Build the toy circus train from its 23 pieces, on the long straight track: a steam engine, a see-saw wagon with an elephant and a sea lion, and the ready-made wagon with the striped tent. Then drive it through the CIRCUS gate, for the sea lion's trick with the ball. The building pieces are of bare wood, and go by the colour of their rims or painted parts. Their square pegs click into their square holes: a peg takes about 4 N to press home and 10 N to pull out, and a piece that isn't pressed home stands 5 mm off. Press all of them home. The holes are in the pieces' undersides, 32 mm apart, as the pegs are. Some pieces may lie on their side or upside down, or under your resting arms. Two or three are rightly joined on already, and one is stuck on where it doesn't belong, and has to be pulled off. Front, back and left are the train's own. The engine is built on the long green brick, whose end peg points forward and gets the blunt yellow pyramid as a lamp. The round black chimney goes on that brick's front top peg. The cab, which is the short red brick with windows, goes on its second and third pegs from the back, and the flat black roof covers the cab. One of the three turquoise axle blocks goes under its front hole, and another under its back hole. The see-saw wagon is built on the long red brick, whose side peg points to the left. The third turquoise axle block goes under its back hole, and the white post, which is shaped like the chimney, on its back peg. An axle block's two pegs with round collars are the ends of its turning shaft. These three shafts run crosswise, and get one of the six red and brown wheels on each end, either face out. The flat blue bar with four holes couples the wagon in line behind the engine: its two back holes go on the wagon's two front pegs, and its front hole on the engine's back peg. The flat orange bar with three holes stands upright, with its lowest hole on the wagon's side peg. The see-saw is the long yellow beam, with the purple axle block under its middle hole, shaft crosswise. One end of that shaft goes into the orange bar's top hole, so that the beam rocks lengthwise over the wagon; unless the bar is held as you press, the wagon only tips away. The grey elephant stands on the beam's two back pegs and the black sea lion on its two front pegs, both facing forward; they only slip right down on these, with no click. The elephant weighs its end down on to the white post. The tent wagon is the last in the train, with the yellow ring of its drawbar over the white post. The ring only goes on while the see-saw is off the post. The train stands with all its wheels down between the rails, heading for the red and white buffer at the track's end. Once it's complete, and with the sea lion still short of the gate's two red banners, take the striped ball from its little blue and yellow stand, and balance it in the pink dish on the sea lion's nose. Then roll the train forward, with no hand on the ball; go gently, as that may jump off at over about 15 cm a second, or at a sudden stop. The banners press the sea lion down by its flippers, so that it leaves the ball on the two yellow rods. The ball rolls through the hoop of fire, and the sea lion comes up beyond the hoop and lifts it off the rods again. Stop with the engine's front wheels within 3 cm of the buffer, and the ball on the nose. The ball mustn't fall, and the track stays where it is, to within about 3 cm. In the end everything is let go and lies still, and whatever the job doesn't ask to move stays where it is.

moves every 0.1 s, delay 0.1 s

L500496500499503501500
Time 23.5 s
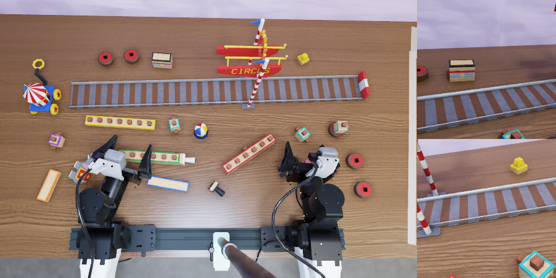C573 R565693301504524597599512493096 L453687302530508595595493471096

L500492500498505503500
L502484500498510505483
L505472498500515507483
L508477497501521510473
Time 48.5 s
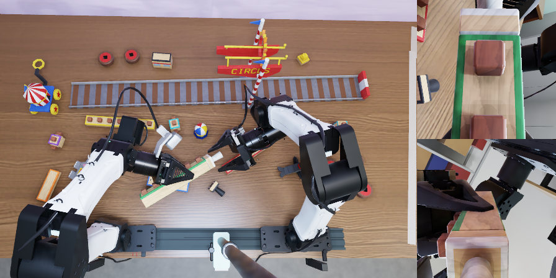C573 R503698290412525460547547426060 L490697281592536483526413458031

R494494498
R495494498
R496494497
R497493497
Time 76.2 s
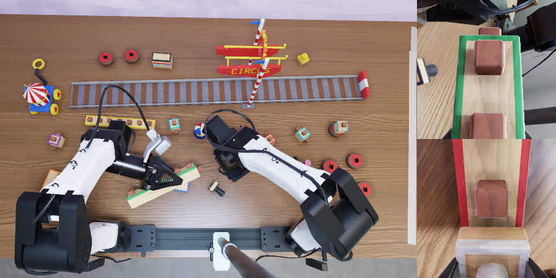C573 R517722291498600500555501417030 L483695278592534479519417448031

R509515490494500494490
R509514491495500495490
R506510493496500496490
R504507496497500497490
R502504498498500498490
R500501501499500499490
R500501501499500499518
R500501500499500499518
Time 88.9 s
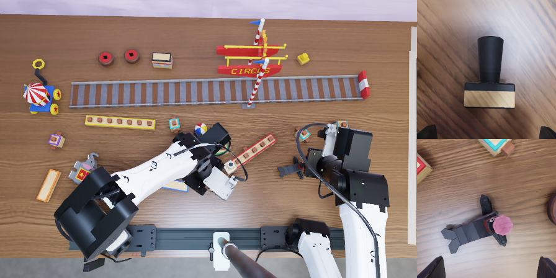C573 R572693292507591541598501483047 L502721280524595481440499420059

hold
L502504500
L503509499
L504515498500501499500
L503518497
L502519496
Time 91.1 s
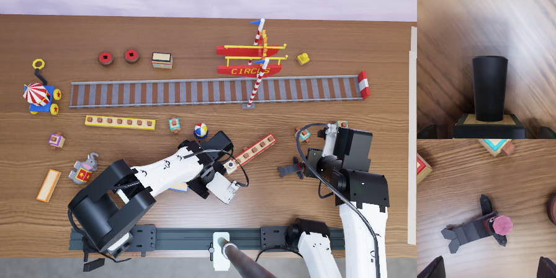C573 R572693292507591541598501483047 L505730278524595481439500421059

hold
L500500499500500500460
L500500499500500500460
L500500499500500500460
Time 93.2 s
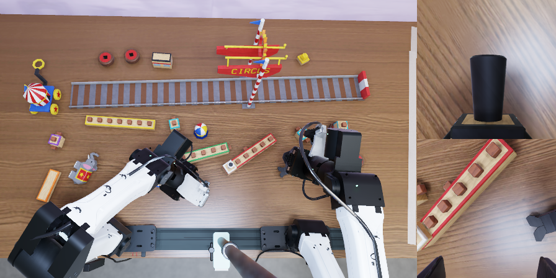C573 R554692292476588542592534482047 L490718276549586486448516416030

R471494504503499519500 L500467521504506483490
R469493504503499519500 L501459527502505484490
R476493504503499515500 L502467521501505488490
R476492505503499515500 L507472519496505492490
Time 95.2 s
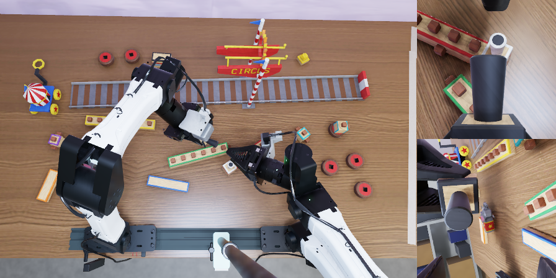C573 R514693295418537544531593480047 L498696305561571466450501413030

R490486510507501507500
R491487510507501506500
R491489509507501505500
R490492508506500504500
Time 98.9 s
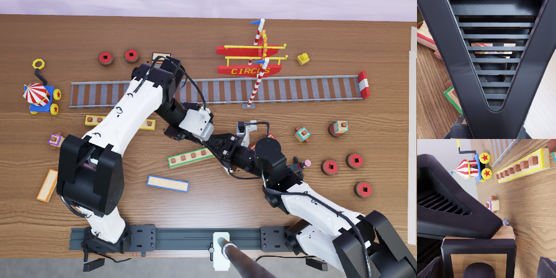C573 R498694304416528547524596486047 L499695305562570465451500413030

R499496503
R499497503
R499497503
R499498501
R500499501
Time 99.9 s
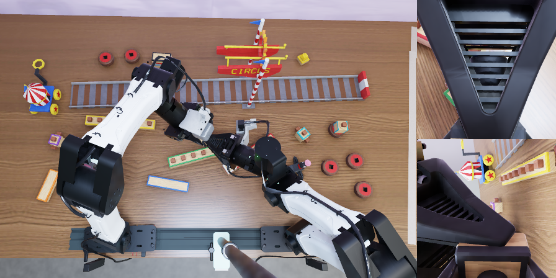C573 R498693305416527548523596487030 L499695305562571465451500413030

R500501499499500500471
R500501500499500500471
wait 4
L500500500500500500518
L500500500500500500518
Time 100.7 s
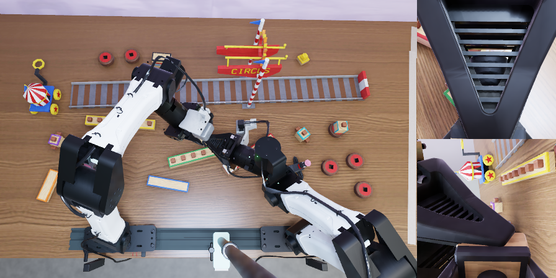C573 R498693305416527548523596487030 L499695305562571465451500413031

L500500500500500500516
hold
R501502499
R501501499
hold
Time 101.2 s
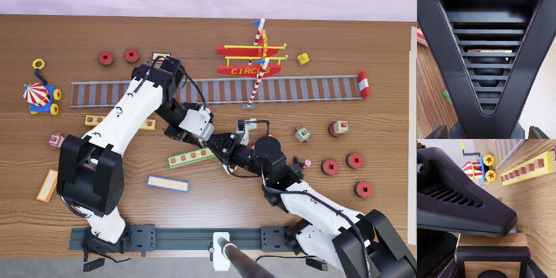C573 R498693305416527548523596486030 L499695305562571465451500413047

hold
hold
hold
hold
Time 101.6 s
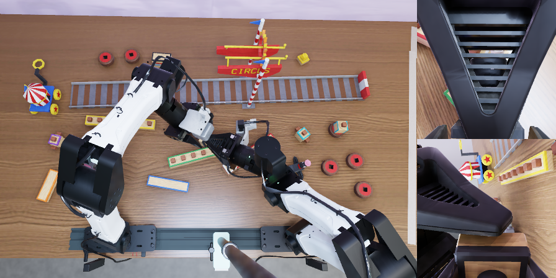C573 R498694305416528547523596485030 L499695305562571465451500413047

R501501501499501498490 L492502505499497500500
R502503502497503497490 L484504510499493500500
R503505503493505494490 L475506514499488502500
R504505505491507492490 L471509515498486504500
R505508506487509490490 L471508511497483508500
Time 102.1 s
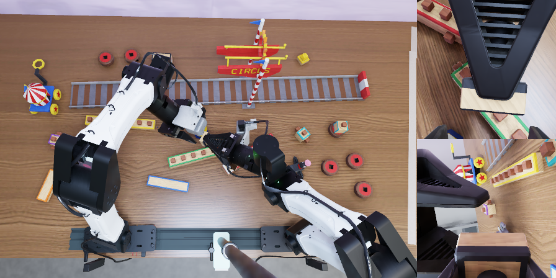C573 R499695306418532548526595481030 L493697309564570470458499409047

R507513506483511487490 L472505509497481511500
R509518504480513486490 L471501503497479513500
R511520503479514485490 L470498499497477513500
R512522501478514484490 L469497496497476513500
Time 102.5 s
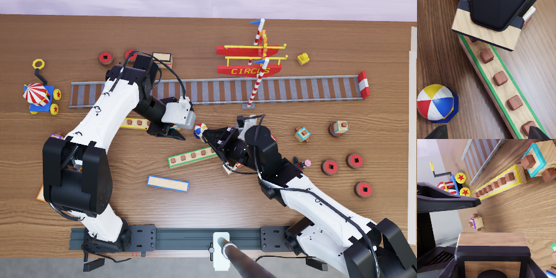C573 R499695308427547550534588467030 L485699311563575478476492403047

R513523501477514483490 L469498495497475514500
R513525501476514483490 L470498494497475514500
R514528499476515482490 L471499494497474513500
R515528497476515482490 L471499494497473513500
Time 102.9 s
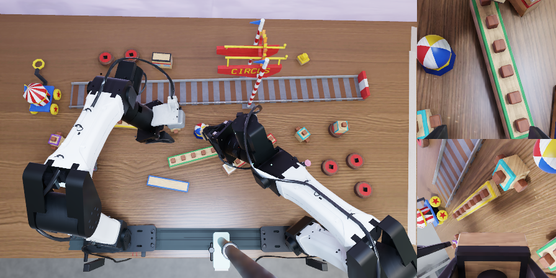C573 R500697311440564547540576448031 L476698309558581490501487401047

R516526496476515482490 L472500494497473512500
R516524496477515482490 L472499494497473512500
R517524495477515482490 L472500494498472511500
R517524493477515482490 L472499494498472511500
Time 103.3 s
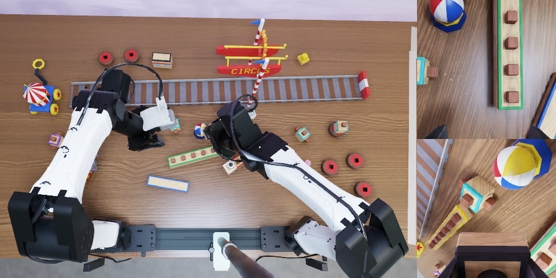C573 R501701313455580540542558430031 L468697307550586500527484405047

R518524492477515481490 L472500494499472510500
R519523491477515481490 L473499495499472509500
R519523489477514481490 L473500494500471509500
R520523486477514481490 L473499495501471509500
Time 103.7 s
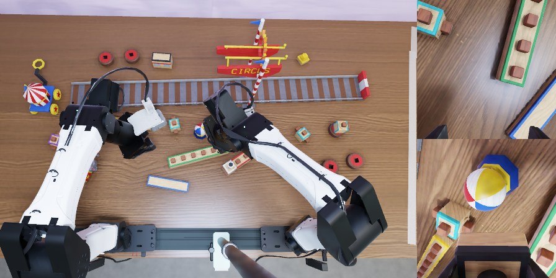C573 R503705314471592528540538416031 L461696304542590509552485416047

R521522484477514481490 L473499495501471508500
R522521483478513481490 L472499496502470507500
R522519482479513482490 L472500496502470507500
R523520482483511484490 L472499495502470506500
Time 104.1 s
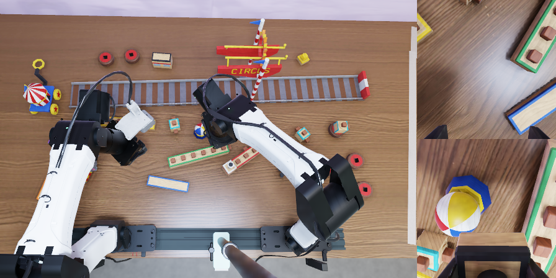C573 R504709314486598513534517408031 L454695301532593519573488433047

R524521481486509486490 L472498496503470506500
R523521481490506489490 L471498496504470506500
R521521484492504491490 L472499496504470506500
R520519486493503492490 L471499496505470505500
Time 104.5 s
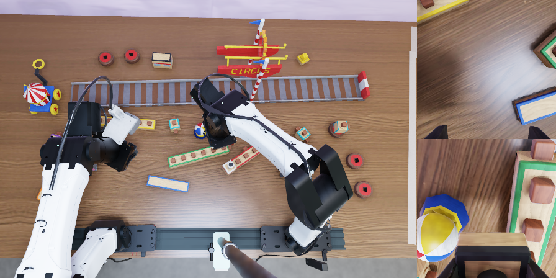C573 R506713312493600505530507405031 L447695298522594527589492455047

R517515489495503493490 L471498497505470505500
R514511491496503494490 L470498497506470504500
R514511491496503494490 L471497497506471504500
R514510491495503494490 L477498499505478504500
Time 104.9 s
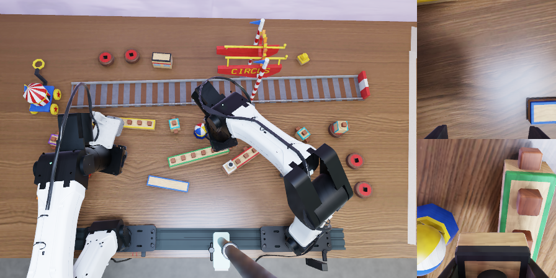C573 R508715311494600504530505405031 L440694295512593534598495481047

R514509491495503494490 L480498500505481504500
R512508492496503495490 L481499500505483503500
R510507493496502495490 L481499499505483503500
R507505494497501497490 L485499501505488504500
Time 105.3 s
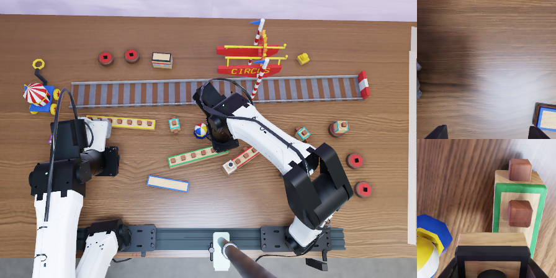C573 R510716310497600502528503404031 L436694293505593537600495498047

R503502497 L487498502504489504500
L486499502504489504500
L485498502504488504500
L484498501505488504500
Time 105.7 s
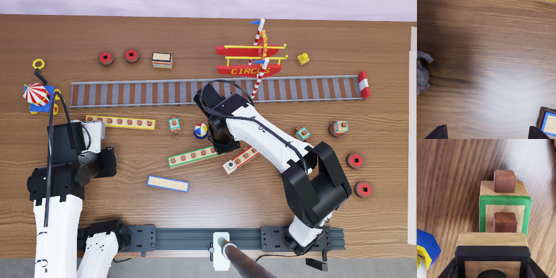C573 R511717308499600500527500404031 L433693293502593538600495508047

L485498501505489504500
L487499502504492504500
L490499503504494503500
L492499504504496503500
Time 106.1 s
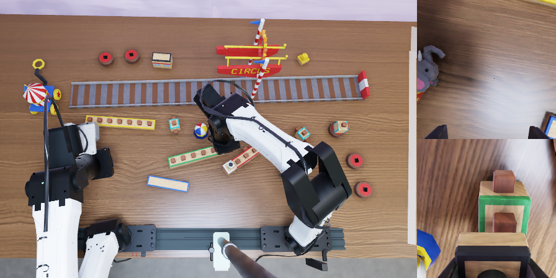C573 R511717308499600500527500404031 L431693292498592539599496515047

L493499504504497503500
L493499504504497504500
L493499504504497504500
L494498504503497503500
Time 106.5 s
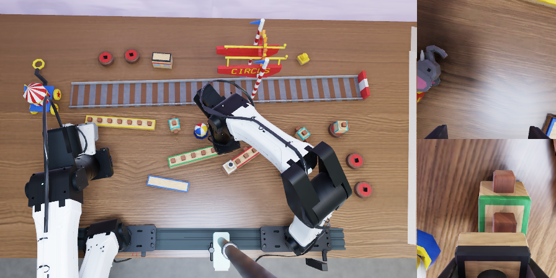C573 R511717308499600500527500404031 L430693292497592540599496516047

L496498504502498502500
L498499503
hold
hold
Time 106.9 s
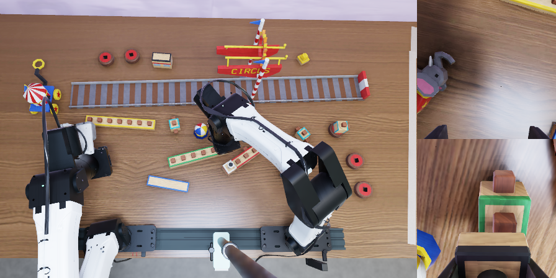C573 R511717308499600500527500404031 L429693293494591542598498519047

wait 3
R501502499
R502504498500501500490
R504506497
R503505498
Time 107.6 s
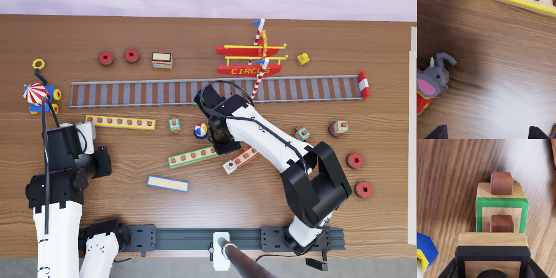C573 R512718308500600499527499404031 L429693293494590542598498519047

R503505499
R502504500
R501503500
hold
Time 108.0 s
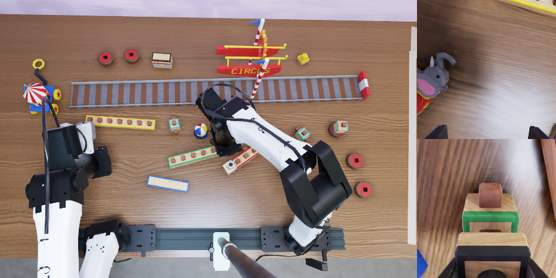C573 R513720307501600498527498404031 L429693293494591542598498519047

R500499502
R500498502
R499498501
R499497501
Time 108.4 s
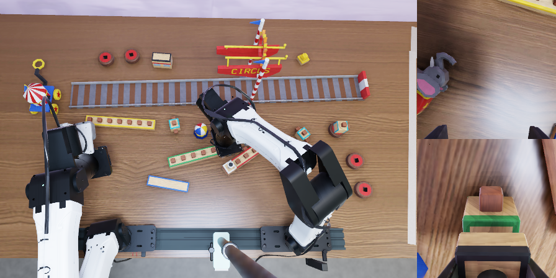C573 R513721307500600498526498404031 L429693293494591542598498519047

R499497501
R499497501
hold
hold
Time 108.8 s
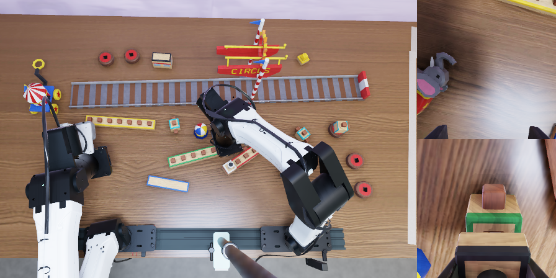C573 R513720307500600500526500404031 L429693293494591542598498519047

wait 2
R501501499
R501502499
R502503498
R501503499
R501503500
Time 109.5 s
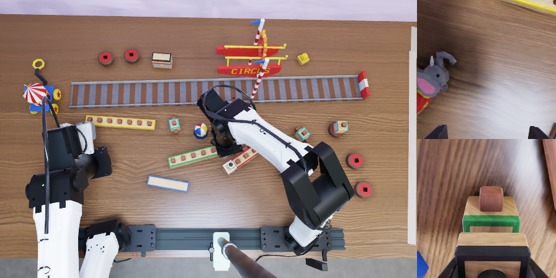C573 R513721307500600499526500404031 L429693293494591542598498519047

R501503499
R501502500
hold
hold
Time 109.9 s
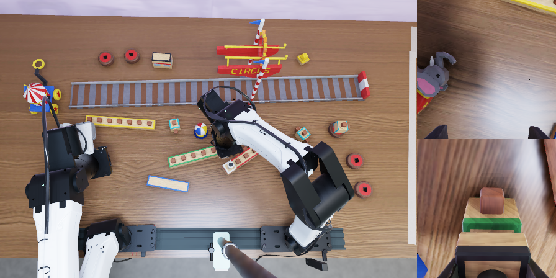C573 R513721307499600500526500404031 L429693293494591542598498519047

hold
R501503500
R501505500500501499490
R503509498499501498490
R504512496498500497490
R505515494497500496490
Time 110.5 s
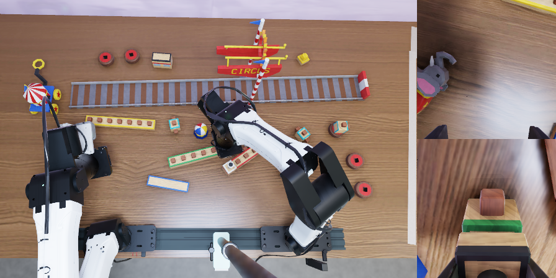C573 R513722307499600500526500403031 L429693293494591542598498519047

R507518492495500496490
R508520490494500495490
R509521488493500494490
R509520488493500494490
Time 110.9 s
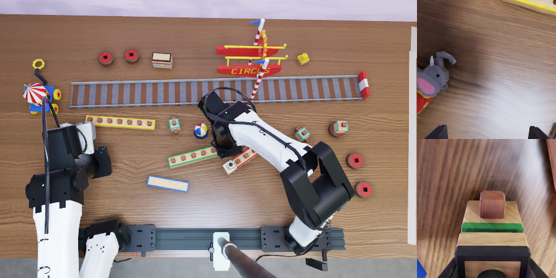C573 R513723307499600500526501403031 L429693293494591542598498519047

R509519489493500494490
R509519489493500494490
R509519488493500494490
R507514492495500495490
R505509495497500496490
R502504498498500498490
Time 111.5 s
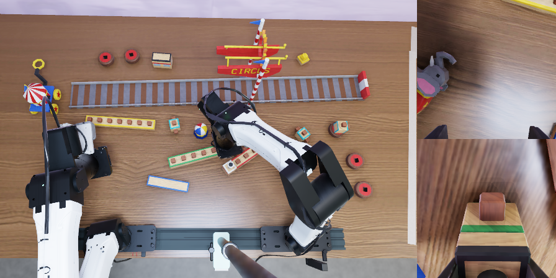C573 R513723307499600500526500403031 L429693293494591542598498519047

R500500500500500499490
R500500500500500499518
R501501500500500499518
R501501500500500499517
hold
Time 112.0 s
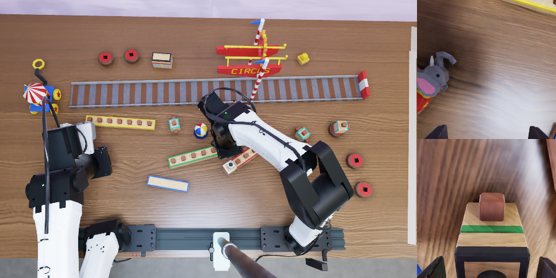C573 R513723307499600500526500403047 L429693293494591542598498519047

hold
hold
hold
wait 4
R491494498 L503501509500503500500
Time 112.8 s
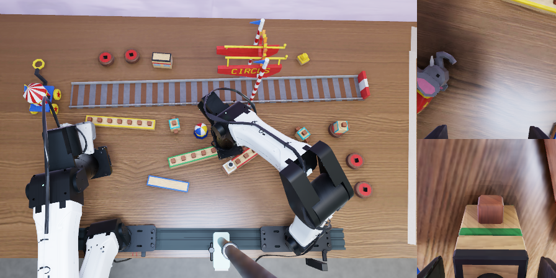C573 R514723307500600500526500403048 L429693293494591542598498519047

R483489496 L507503518499505500500
R472481494500499500500 L512503532500508500515
R464475491500498500500 L513501543501508500515
R471478491 L510495541504507501508
